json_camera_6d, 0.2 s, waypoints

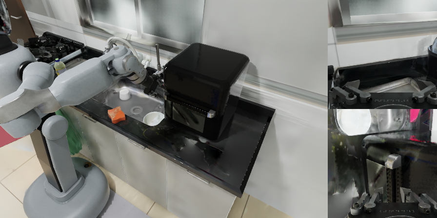R 1 -69 968, 52 33 79, 46 -88 6, 30. L -770 -421 1527, 72 -23 65, 66 51 -55, 102. Camera 989, -1 -74 -67
{"right": {"position": [0.001, -0.069, 0.968], "rotation": [-0.722, -0.332, 0.607, 0.462, -0.885, 0.065], "gripper": 0.030}, "left": {"position": [-0.770, -0.421, 1.527], "rotation": [0.207, -0.827, -0.523, 0.657, 0.514, -0.552], "gripper": 0.102}}

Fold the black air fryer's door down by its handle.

{"right": {"position": [0.030, -0.067, 0.970], "rotation": [-0.698, -0.258, 0.668, 0.463, -0.874, 0.146], "gripper": 0.030}, "left": {"position": [-0.770, -0.421, 1.527], "rotation": [0.207, -0.827, -0.523, 0.657, 0.514, -0.552], "gripper": 0.102}}
